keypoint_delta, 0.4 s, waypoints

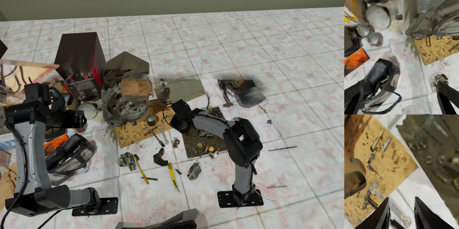R 1 866 517, -33 88 35, 82 45 -37, 34. L -419 630 406, -1 89 46, 100 0 2, 98. Camera 929, -2 82 57, 100 2 0

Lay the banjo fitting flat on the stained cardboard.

R545480488499525424523509473 L500500500
